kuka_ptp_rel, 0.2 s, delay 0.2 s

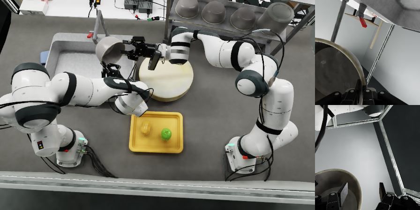R joints 25 36 25 -95 120 109 138, 413 190 425, -16 91 38, 30 -32 90, 60. L joints -68 8 -2 -141 75 73 7, 378 311 318, 74 67 11, -59 71 -39, 8. Camera -190 7 1220, 35 0 -94, 4 -100 1

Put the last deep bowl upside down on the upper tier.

R: PTP_REL {A1 0.61, A2 0.62, A3 -0.11, A4 1.56, A5 -0.39, A6 0.95, A7 0.73}
R: GRIP(60.2)
L: PTP_REL {A1 0.04, A2 0.28, A3 0.04, A4 0.29, A5 -0.13, A6 -0.13, A7 -0.01}
L: GRIP(0.1)
